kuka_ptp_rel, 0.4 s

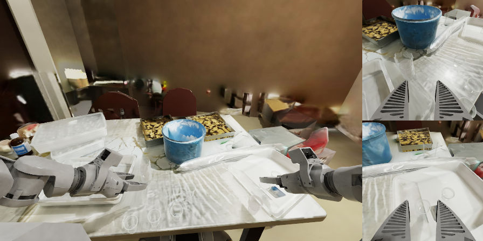R joints -126 -47 41 -143 86 -62 -30, 171 -341 107, 68 8 -73, 11 -99 -1, 68. L joints 125 62 -31 -144 -66 54 -2, 166 196 105, 57 -42 -71, -59 -81 0, 69. Base. Camera -242 25 586, 89 -1 -46, -1 -100 0

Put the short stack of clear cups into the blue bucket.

R: PTP_REL {A1 -5.90, A2 0.82, A3 1.02, A4 -9.65, A5 5.87, A6 1.04, A7 -7.73}
R: GRIP(73.8)
L: PTP_REL {A1 -5.94, A2 4.93, A3 14.45, A4 -6.68, A5 3.64, A6 -2.35, A7 -1.14}
L: GRIP(73.7)
